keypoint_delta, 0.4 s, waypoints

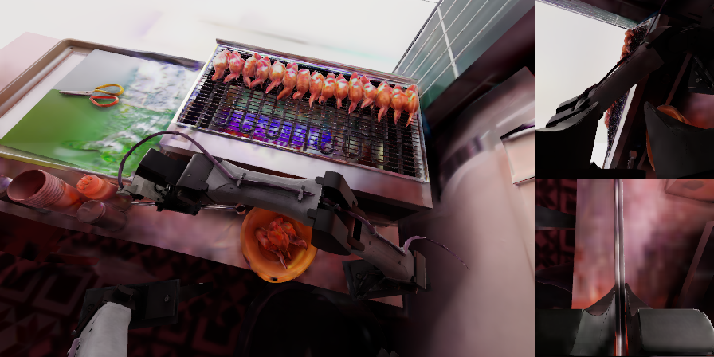R -200 563 170, -52 85 0, 4 2 100, 8. L 208 387 -123, 67 -1 75, 22 96 -19, 55. Camera 702, 5 90 43, 100 -5 0

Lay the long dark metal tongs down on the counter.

R481548511494497508493496493 L500499500500506499500497501
